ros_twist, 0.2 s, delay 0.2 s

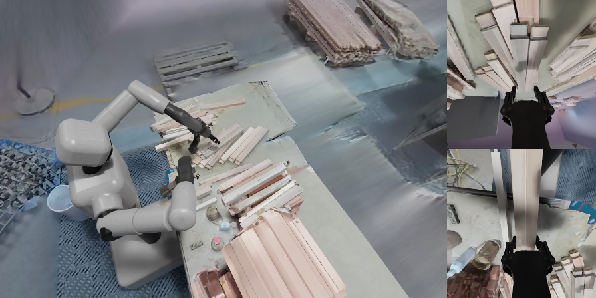R 306 -105 69, -10 0 -100, 0 100 0, 50. L 580 136 118, 44 18 -88, -25 97 7, 50. Camera 247 -653 1238, 25 51 -82, 89 -45 -1

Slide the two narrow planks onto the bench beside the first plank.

right_twist: {linear: {x: -0.002, y: 0.004, z: -0.039}, angular: {x: 0.00, y: 0.00, z: 0.00}}
right_gripper: {position: 0.009}
left_twist: {linear: {x: 0.002, y: 0.000, z: 0.001}, angular: {x: 0.00, y: 0.00, z: 0.00}}
left_gripper: {position: 0.050}
